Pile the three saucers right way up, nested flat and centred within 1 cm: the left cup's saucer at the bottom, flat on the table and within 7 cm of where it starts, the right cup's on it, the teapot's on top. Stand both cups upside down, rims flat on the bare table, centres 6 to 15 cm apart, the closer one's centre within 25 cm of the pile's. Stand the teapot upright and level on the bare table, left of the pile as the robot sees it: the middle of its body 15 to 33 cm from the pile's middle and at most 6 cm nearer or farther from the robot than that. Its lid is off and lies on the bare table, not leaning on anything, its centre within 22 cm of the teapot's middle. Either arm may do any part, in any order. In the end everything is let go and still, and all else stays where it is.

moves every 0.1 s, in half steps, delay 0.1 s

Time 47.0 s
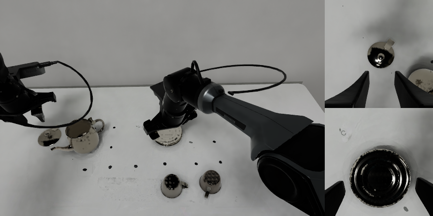C547 R502623346484596523585502552099 L410611342493598520594499534037

R509404480
R509432483
R503462489
R500480493
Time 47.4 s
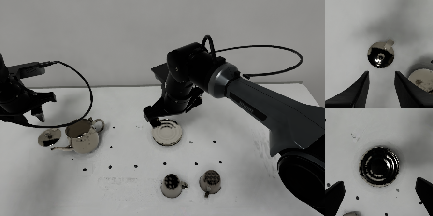C547 R503611344483596524585502552099 L410611342493598520594499534037

R498486497
R499486498
R499486498
R499486498
R499488498
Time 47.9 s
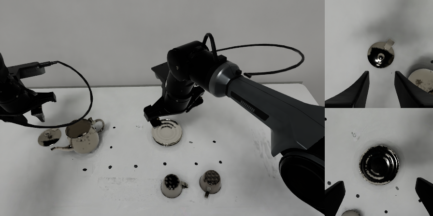C547 R503610343484596524585502552099 L410611342493598520594499534037

R500490500
R498494501
hold
hold
